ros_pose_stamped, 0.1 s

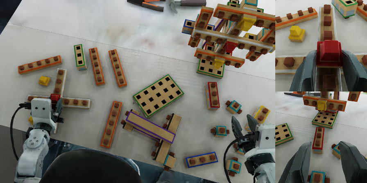R 296 -279 142, 90 29 -32, 30 -95 -1, 39. L 248 290 50, 90 21 -38, 18 -98 -12, 31. Camera 90 -33 687, 37 9 -92, 24 -97 0
right_pose: {position: {x: 0.2958, y: -0.2785, z: 0.1421}, orientation: {x: -0.803, y: -0.122, z: -0.577, w: 0.092}}
right_gripper: {position: 0.0393}
left_pose: {position: {x: 0.2482, y: 0.2904, z: 0.0499}, orientation: {x: -0.829, y: -0.041, z: -0.549, w: 0.098}}
left_gripper: {position: 0.0309}

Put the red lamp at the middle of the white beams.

right_pose: {position: {x: 0.2960, y: -0.2787, z: 0.1423}, orientation: {x: -0.802, y: -0.122, z: -0.577, w: 0.092}}
right_gripper: {position: 0.0391}
left_pose: {position: {x: 0.2491, y: 0.2942, z: 0.0491}, orientation: {x: -0.832, y: -0.040, z: -0.544, w: 0.097}}
left_gripper: {position: 0.0000}
